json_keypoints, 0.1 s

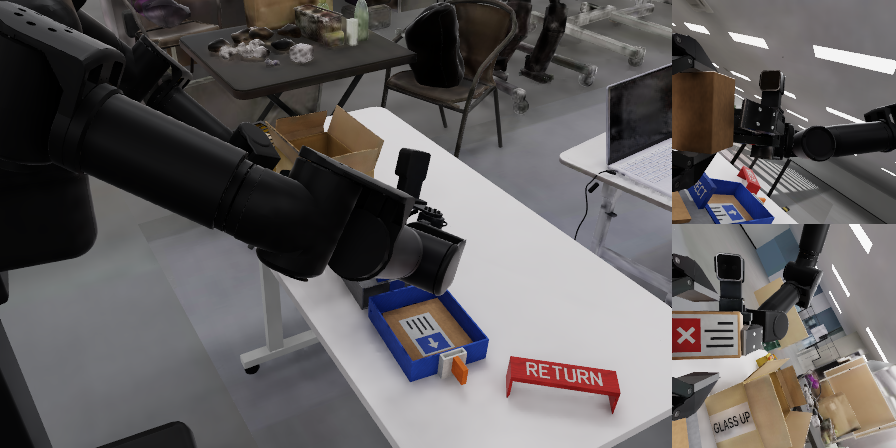R 432 -11 182, -24 96 -11, 90 18 -41, 70. L 433 -2 178, 49 -83 25, -32 -44 -84, 67. Camera 39 -869 761, 34 75 -56, 91 -42 0
{"right": {"points": [460.8, -126.6, 195.2, 391.9, -18.7, 200.5, 472.1, -2.8, 163.9]}, "left": {"points": [374.1, 98.2, 148.2, 419.0, -21.1, 141.5, 447.3, 17.2, 214.4]}}

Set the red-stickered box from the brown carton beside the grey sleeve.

{"right": {"points": [458.1, -120.6, 192.6, 388.8, -13.0, 197.7, 468.8, 3.1, 161.0]}, "left": {"points": [374.1, 98.0, 148.4, 422.1, -17.2, 149.6, 444.2, 12.8, 206.7]}}
